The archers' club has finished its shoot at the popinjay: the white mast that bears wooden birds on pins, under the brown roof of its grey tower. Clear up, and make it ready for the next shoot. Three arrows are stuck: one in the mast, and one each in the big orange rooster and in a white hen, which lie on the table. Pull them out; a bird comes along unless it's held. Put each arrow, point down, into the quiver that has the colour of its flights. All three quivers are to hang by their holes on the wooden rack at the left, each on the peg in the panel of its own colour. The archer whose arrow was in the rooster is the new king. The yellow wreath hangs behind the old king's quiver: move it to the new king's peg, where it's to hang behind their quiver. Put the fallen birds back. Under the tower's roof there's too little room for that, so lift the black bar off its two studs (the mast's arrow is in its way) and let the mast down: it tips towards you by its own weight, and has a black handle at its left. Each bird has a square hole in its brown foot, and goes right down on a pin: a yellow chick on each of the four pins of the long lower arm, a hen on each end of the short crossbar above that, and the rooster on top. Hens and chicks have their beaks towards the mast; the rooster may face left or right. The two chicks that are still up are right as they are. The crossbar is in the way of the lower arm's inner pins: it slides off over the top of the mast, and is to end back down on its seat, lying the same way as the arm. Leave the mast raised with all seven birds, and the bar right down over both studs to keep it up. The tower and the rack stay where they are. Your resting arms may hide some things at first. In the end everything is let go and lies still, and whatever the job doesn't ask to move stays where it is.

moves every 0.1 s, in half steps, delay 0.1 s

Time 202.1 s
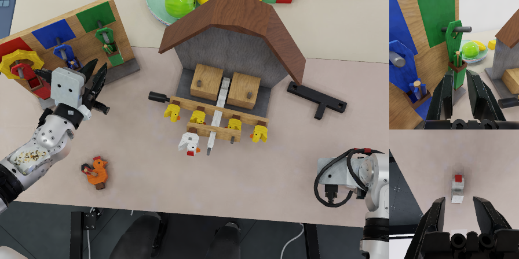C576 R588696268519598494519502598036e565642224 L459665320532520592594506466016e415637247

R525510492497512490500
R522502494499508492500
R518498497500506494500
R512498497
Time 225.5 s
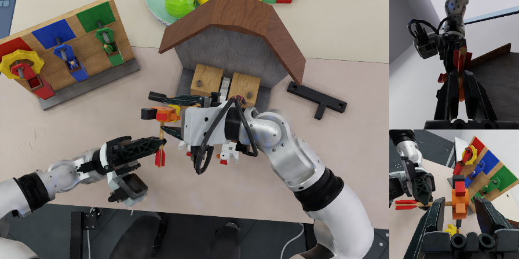C576 R485644292409538519506467594037e555639245 L489650285582446517546581536006e418650249

R498502502
R498502502500502500463
R498500500500502500463
R500500502500502500476
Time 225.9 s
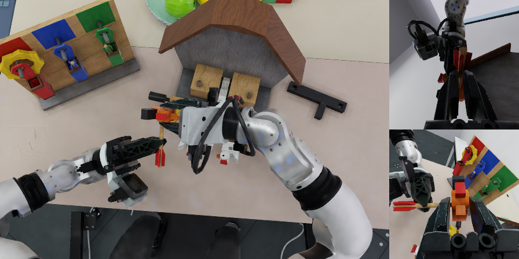C576 R484644292409538520507466594018e555639245 L488650285582446517546581536006e418650249

R500502502500500500483
R500502502500500500483
R500502500500500500483
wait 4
R502498502 L502502496
R502498504502502500490 L503504492500502500494
R502496504 L503508484
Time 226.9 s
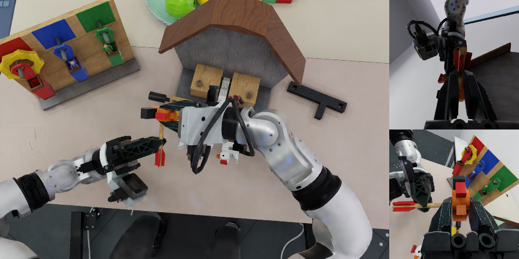C576 R484644292409537520507466594018e555639245 L488650285582445517546581537006e418650248

R504496506502504500490 L502512476
R504496506 L502514472
R502496504 L502514474
R502496504 L502512476
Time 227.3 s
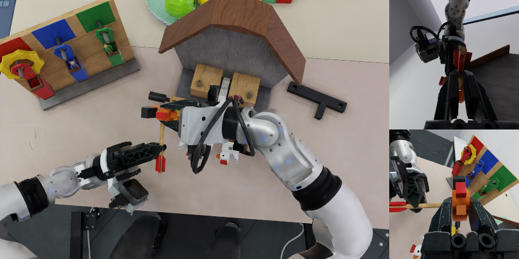C576 R484644292410538521508466594018e555639245 L489651281582445517546581537006e417651247

R502496502 L500512478
R500496500 L499514484
L497514484
L497512488
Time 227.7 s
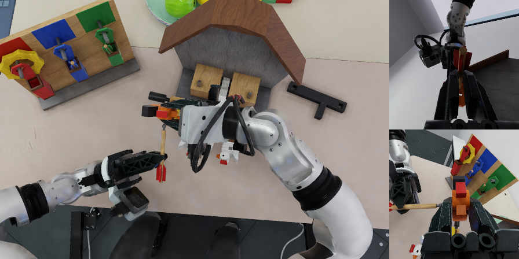C576 R485644293410538522508466594018e555639245 L489652278582445516547580537006e416651246

R500496500 L497510492
L500508496
L500510498
L498510500
